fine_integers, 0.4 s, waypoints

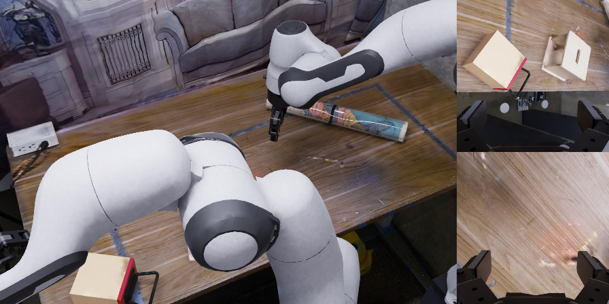R 563 5 187, 4 1 -100, -74 67 -2, 78. L 299 694 366, 29 -61 -73, 0 -77 64, 83. Camera -324 591 1178, 62 -31 -72, -44 -90 0
56296,513,18705,-12626,28264,-83,7756,29901,69433,36576,24206,1377,3607,8281

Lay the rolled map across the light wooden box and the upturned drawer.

59961,-15511,17184,-11771,29037,144,8251,29895,69422,36568,24190,1381,3609,8277
